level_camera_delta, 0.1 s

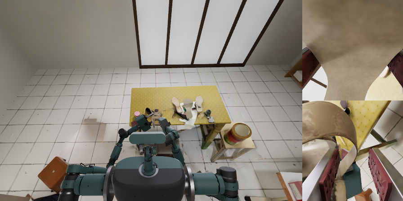R 58 1011 563, -28 70 65, 41 70 -58, 26. L 1 1013 639, 85 -24 47, 37 90 -22, 60. Camera 1198, -2 78 63, 100 2 0

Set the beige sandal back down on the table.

R500503503499500500499 L500500500500500500460
